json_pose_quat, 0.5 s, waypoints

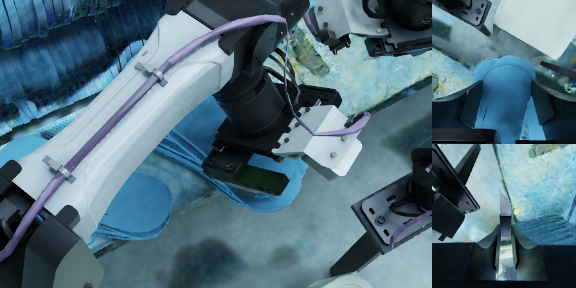R 152 -321 194, 9 1 -100, 96 -27 8, 17. L 103 -89 173, -52 -25 -82, -47 88 2, 80. Camera -80 89 804, 34 -19 -92, -48 -88 1
{"right": {"position": [0.152, -0.321, 0.194], "rotation": [0.023, 0.795, 0.604, 0.040], "gripper": 0.017}, "left": {"position": [0.103, -0.089, 0.173], "rotation": [0.294, 0.233, -0.925, 0.063], "gripper": 0.080}}

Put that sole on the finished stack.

{"right": {"gripper": 0.011}, "left": {"position": [0.104, -0.087, 0.189], "rotation": [0.291, 0.236, -0.924, 0.078], "gripper": 0.060}}
